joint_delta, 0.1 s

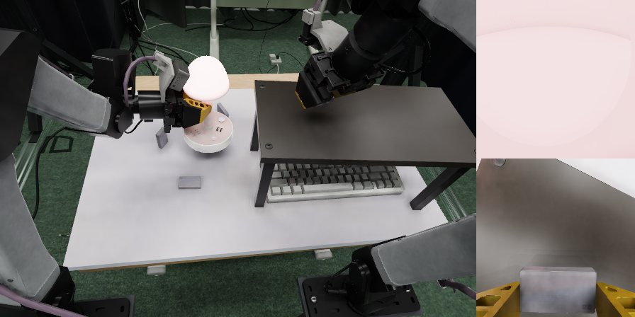R joints 10 80 84 -76 -4 -11, 282 -193 238, 30 12 -95, 36 -93 -1, 49. L joints -13 109 51 36 67 19, 371 8 146, 15 -98 -15, -99 -16 3, 22. Camera -86 13 558, 60 -12 -79, -11 -99 6

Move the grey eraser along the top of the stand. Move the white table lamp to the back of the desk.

R575538512532473419457 L450580635517411428478
